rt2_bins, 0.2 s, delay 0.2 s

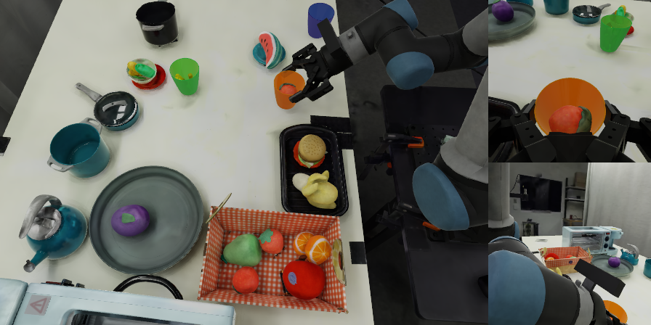R 416 -290 91, 77 22 -61, 27 -96 0, 74. Camera 499 274 750, 2 -46 -89, -100 -7 1

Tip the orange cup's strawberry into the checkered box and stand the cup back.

0 130 153 151 122 139 148 153
